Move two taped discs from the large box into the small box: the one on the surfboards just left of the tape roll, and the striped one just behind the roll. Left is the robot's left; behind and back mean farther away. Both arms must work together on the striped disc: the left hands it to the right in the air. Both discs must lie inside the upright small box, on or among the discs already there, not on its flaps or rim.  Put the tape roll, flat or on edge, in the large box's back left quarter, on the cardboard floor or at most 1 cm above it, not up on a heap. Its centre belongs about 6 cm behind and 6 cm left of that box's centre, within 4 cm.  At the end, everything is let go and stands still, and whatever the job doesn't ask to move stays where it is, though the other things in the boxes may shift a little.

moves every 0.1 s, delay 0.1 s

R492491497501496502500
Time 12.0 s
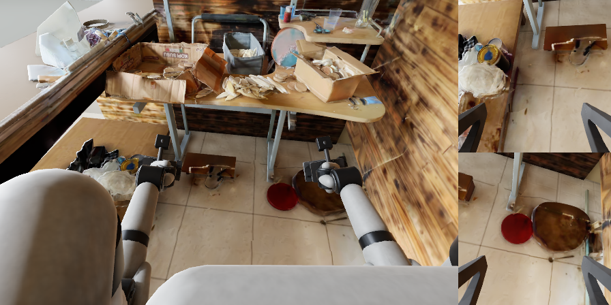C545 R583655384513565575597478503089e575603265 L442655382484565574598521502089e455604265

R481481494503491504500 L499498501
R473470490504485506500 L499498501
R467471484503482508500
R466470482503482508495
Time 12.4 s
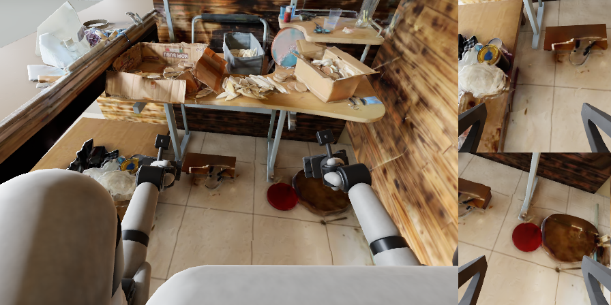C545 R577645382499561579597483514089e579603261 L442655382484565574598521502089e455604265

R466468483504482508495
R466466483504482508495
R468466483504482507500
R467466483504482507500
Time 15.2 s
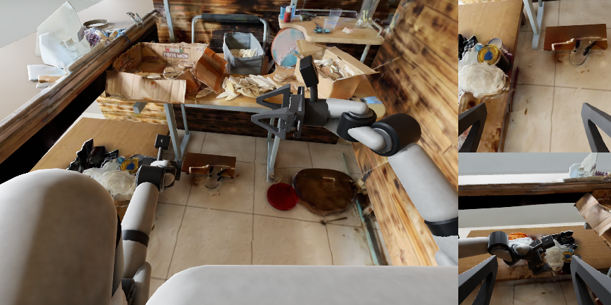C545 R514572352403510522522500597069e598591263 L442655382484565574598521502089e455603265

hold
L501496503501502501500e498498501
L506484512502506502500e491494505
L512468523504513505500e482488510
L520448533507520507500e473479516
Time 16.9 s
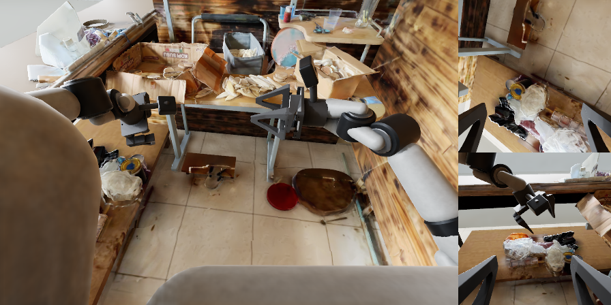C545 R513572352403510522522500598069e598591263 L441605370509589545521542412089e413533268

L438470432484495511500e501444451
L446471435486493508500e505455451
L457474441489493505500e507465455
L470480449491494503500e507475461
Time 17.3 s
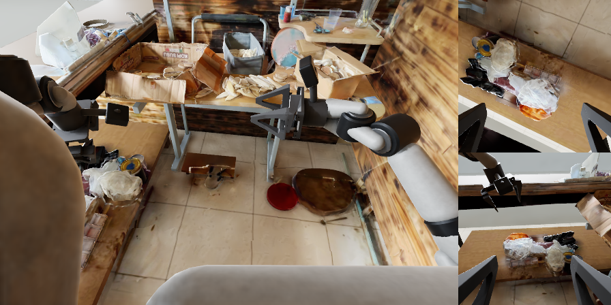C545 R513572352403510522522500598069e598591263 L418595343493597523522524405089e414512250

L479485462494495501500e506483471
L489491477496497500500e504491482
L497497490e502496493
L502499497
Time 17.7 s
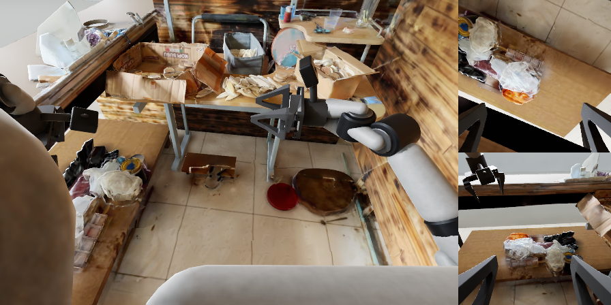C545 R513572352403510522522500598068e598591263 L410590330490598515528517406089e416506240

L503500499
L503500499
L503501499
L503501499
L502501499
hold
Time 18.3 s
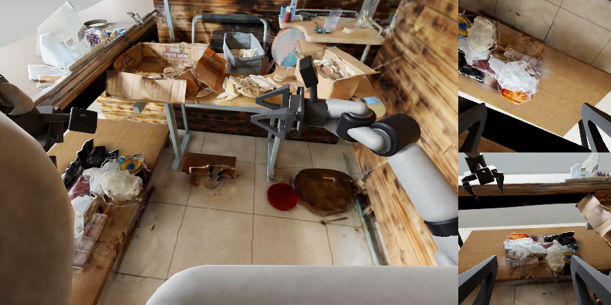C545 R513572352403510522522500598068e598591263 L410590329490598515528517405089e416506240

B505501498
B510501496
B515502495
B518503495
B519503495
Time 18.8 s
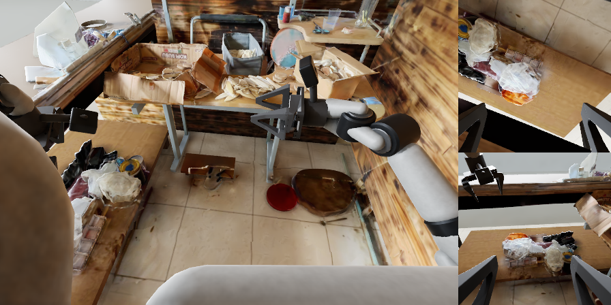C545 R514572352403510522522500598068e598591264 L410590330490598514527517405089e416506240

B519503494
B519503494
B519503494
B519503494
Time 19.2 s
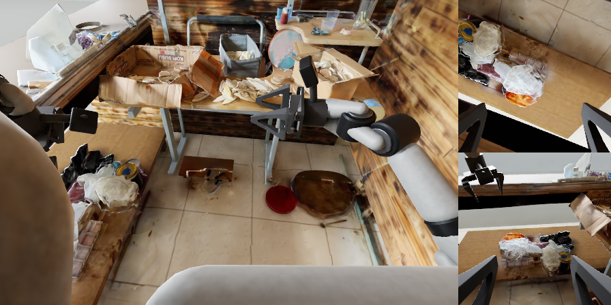C546 R515572356403510521521500598068e600590268 L412589333490598514528517405089e418505243

B519503495
B519503495
B519503495
B519503495
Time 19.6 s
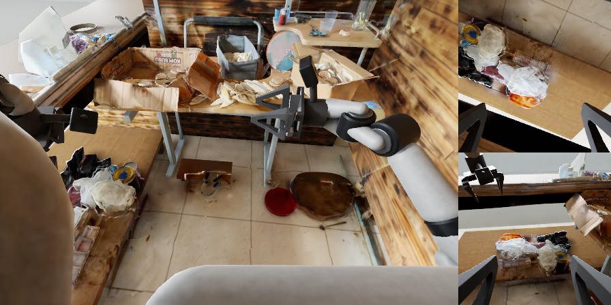C546 R513571354403510521522500598068e598590265 L410589331490598514528517405089e416504241

B519503494
B519503494
B519503494
B519503495
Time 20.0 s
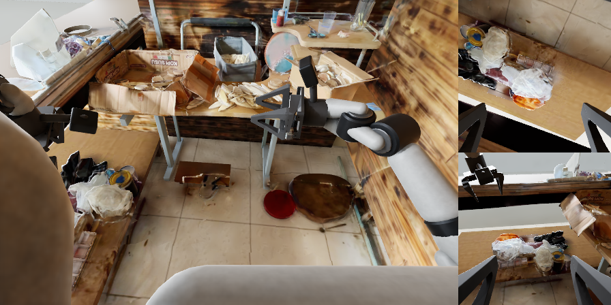C545 R514571352403510523523500597068e598589263 L411589331491598515527517405089e415504241

B518503495
B518503495
B518503495
B519503494
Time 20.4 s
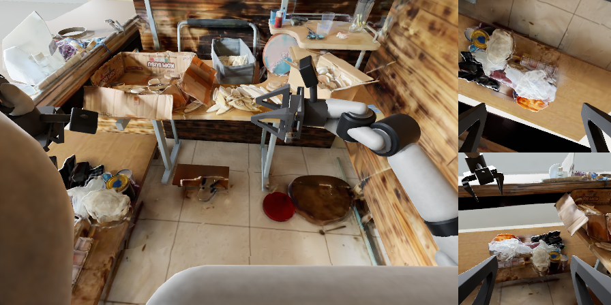C546 R518574351403510523523500597068e601592261 L414592330491598515526517405089e418507240

B519503494
B519503494
B519503494
B519503495
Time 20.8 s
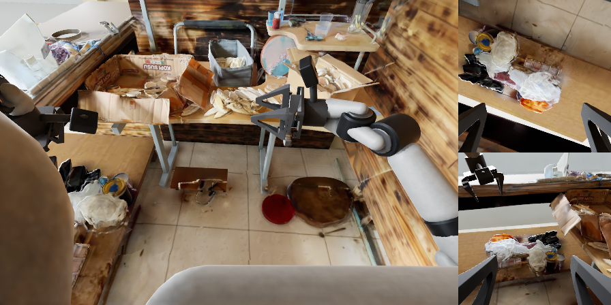C545 R517573354403510522522500597068e601591265 L413591332491598514527517405089e418506242

B519503495
B519503495
B519503494
B519503494
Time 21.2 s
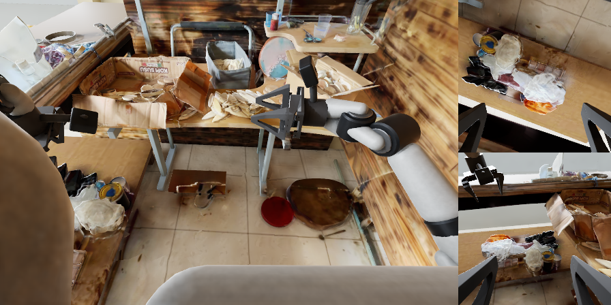C546 R515571354403510522522500597068e600589265 L412588332491598514527517405089e417504242

B519503495
B519503494
B519503494
B518503495
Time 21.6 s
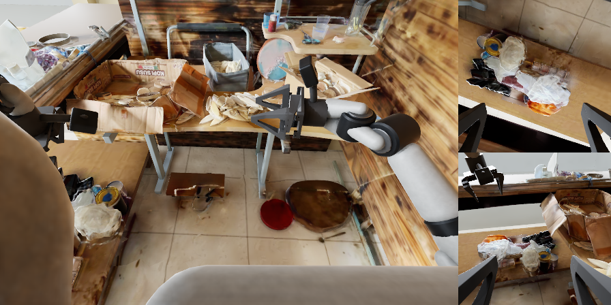C546 R513572354403510522522500597068e597591265 L410590332491598514527517405089e415506242

B518503495
B518503495
B519503494
B519503494
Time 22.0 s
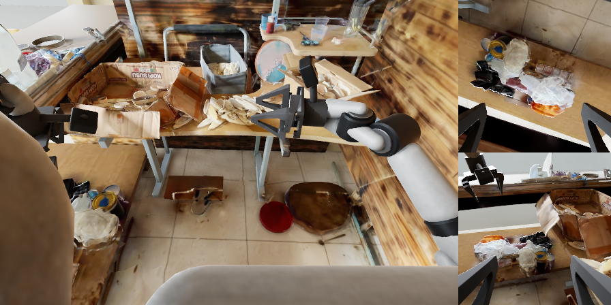C546 R512571355403510522522500597068e597589266 L409589333491598514527517405089e414504243

B519503494
B519503495
B519503495
B519503495
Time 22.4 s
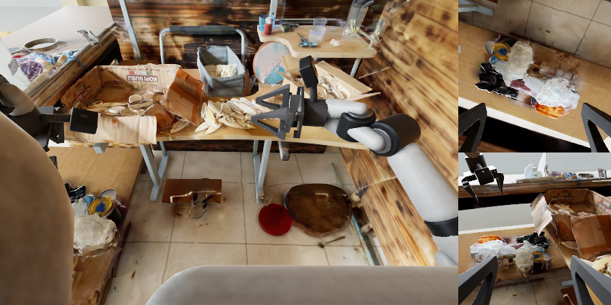C546 R517572350403510522522500598068e601591261 L414590328491599514527517405089e419506238

B519503494
B519503494
B519503495
B519503494
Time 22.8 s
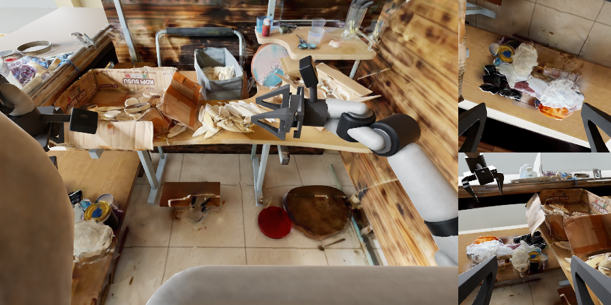C546 R511573354403510522522500597068e596591265 L408591332491599514527517405089e413506242

B519503495
B519503495
B518503494
B518503494
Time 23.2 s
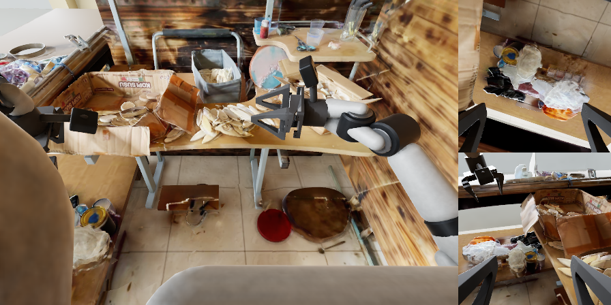C545 R515571354403510521521500598068e600590265 L412589331490599514528517405089e418505241

B518503494
B519503494
B519503495
B519502495
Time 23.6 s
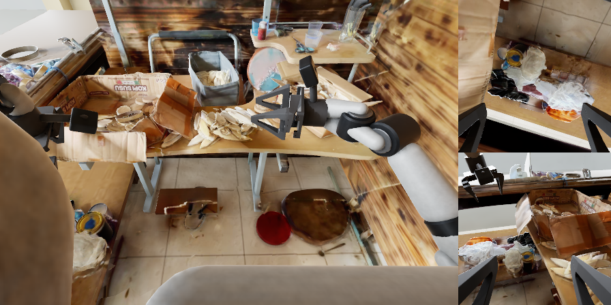C546 R516573356403510522522500598068e600591267 L412591334491599514527517405089e418506244

B519502495
B519502495
B519502494
B519502494
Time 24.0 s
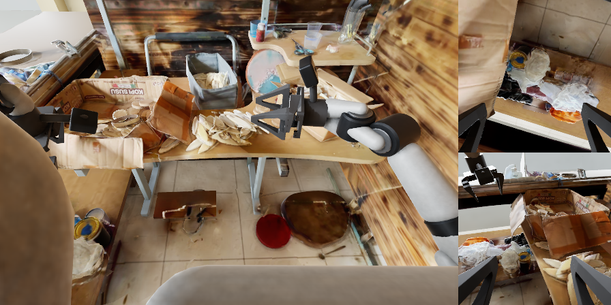C546 R513570353403510521522500598068e599588264 L410588330490599514528517405089e416503240

B519502495
B519502495
B519502495
B519502494
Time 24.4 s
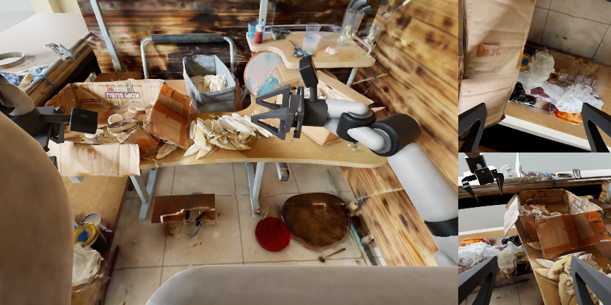C546 R511569357403510522522500598068e596587268 L408586335491599514527517405089e414502245

B519501494
B519501494
B519501494
B519502495
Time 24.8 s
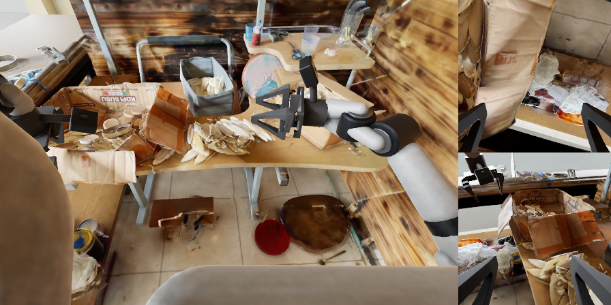C545 R514571354403510523523500597068e598590264 L410589332491599514527517405089e415505242

B519502495
B519502495
B519502495
B519502494
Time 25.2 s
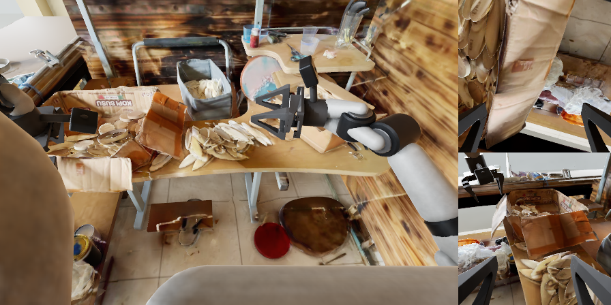C546 R516572354403510523523500597068e599590264 L412590333491599515526517405089e417505243

B519502494
B519501494
B519501495
B519501495
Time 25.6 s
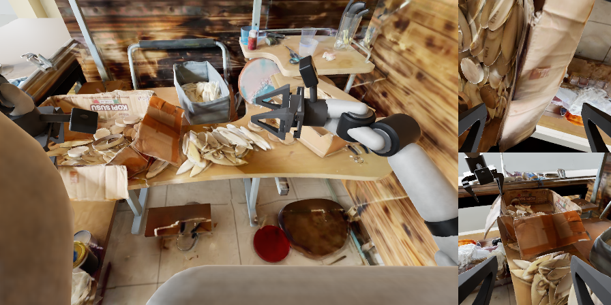C545 R514573351403510523523500597068e598591262 L410591330491599514527517405089e415506240

B519502495
B519502494
B519502494
B519502495
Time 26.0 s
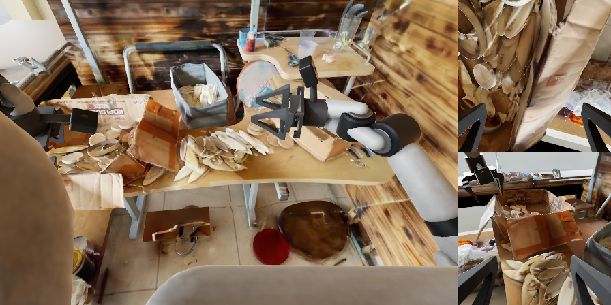C546 R509572350403510522522500598068e593591261 L405590328491599514527517405089e411506238

B519502495
B519502495
B519501494
B519501494
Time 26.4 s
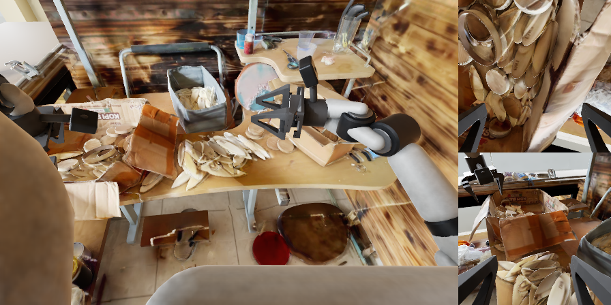C546 R515570353403510522522500598068e600589264 L412588331491599514527517405089e418504241

B519501494
B519502494
B519502495
B519502495
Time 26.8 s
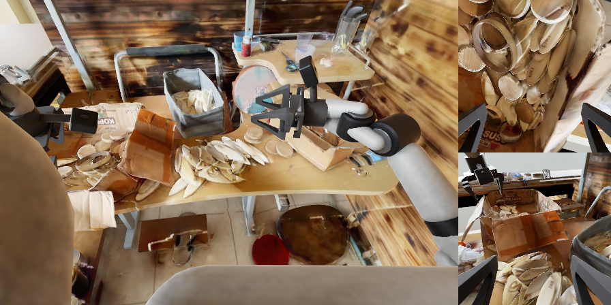C545 R515571353403510522522500598068e600589264 L412589331491599514527517405089e417504241

B519502495
B519502495
B514501496
B509500498
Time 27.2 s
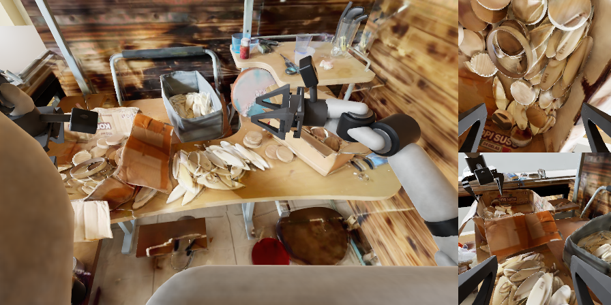C546 R516571353403510522522500597068e600589264 L412589331491599514527517405089e417504241

hold
hold
hold
hold
L501508502497502497480
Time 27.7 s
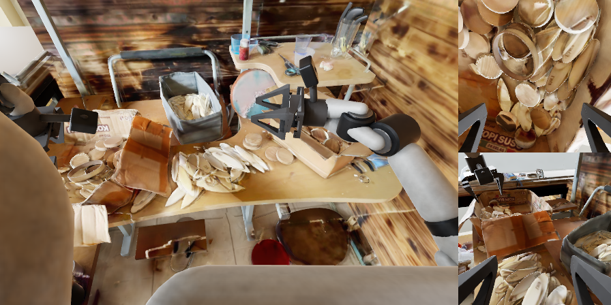C546 R514574353403510523523500597068e598592263 L411592331491599514527517405089e415507242

L501518504494505494480
L501531505489507491460
L501536506487509489467
L503525504492506493479
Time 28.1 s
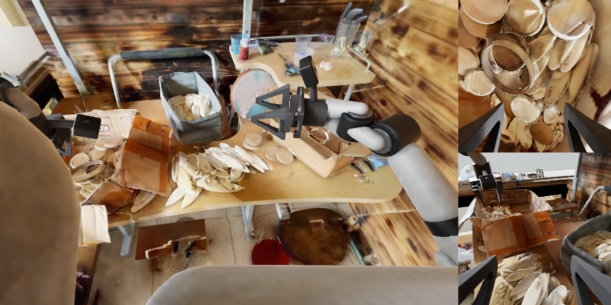C546 R514574353403510523523500597068e598592263 L411599333501600505520505402046e414511247

L504523501494504494488
L504524503493506493491
L502529502495504496495
L505530498497501498500
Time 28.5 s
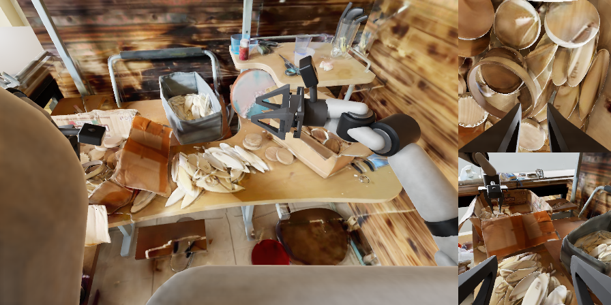C546 R514574353403510523523500597068e598592263 L411609334510599495513494401024e413517255

L503519500
L502514500
L498507499500500501476
L498506498500500501476
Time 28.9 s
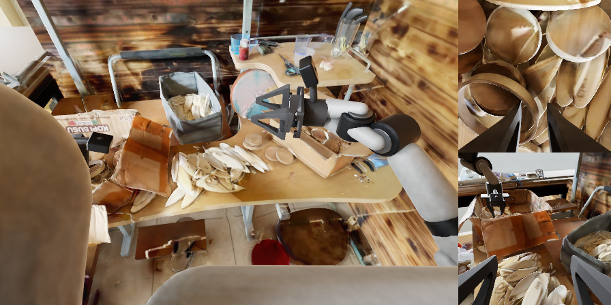C546 R514574353403510523523500597068e598592263 L413614335511599495512494401018e412520258

L499506496499500501489
L499504497
L499504497
L499504497
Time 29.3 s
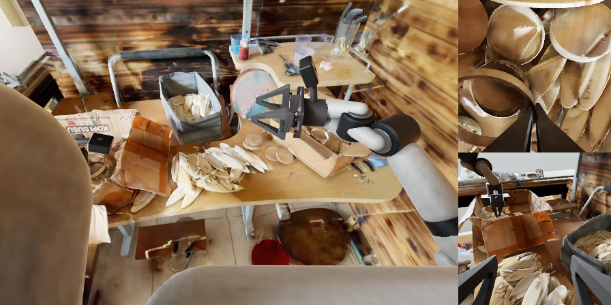C546 R514574353403510523523500597068e598592263 L413615335511599495511494401003e412520258

L498493498
L497483500
L496476503
L496473506
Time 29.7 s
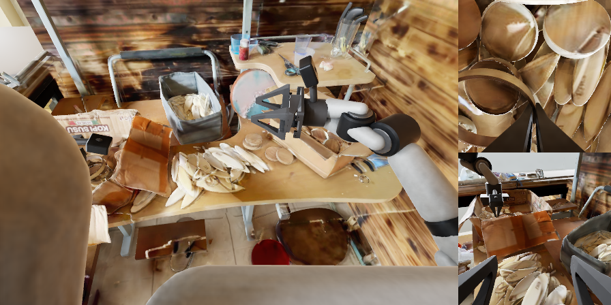C546 R514574353403510523523500597068e598592263 L412613334510599493511492401003e412520257

L499482505
L501490504
L502495503
L501496502
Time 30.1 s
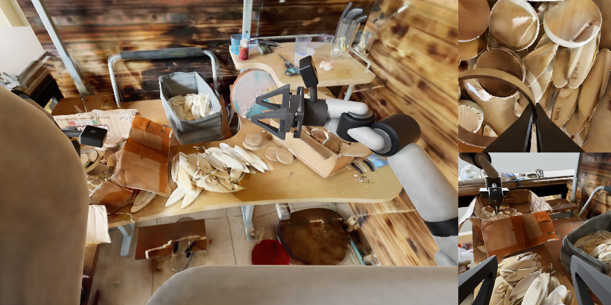C546 R514574353403510523523500597068e598592263 L411609334510599493512492401003e413518256

L501495502
L501495502
L500496502
L500497502
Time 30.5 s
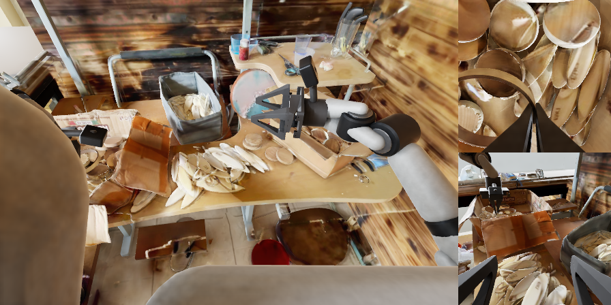C546 R514574353403510523523500597068e598592263 L412609334510599493512492401003e413518256

hold
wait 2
L494500505500495499498
L488500510501490499498
L479501515501485500498
